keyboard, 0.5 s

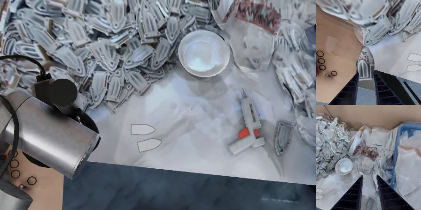R 424 540 241, -21 69 69, 98 10 20, 31. L -65 763 87, 3 99 10, 95 -6 31, 32. Camera 832, 14 97 22, 99 -14 0

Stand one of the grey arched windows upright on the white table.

R> a39 r11 s9 k6 q7 j2 x1 L> d49 r20 w16 i7 e8 l2 x11
